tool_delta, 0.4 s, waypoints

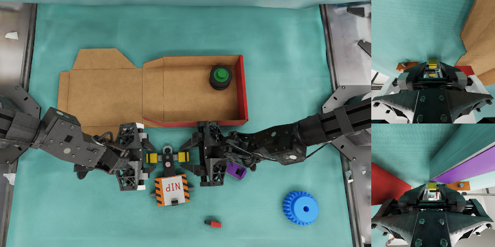R 17 660 56, -67 74 -4, 5 0 -100, 39. L -76 657 51, 40 92 2, -6 1 100, 40. Camera 680, 2 98 21, 100 -2 0

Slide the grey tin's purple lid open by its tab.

R476507434492488454501 L491501453495500489501
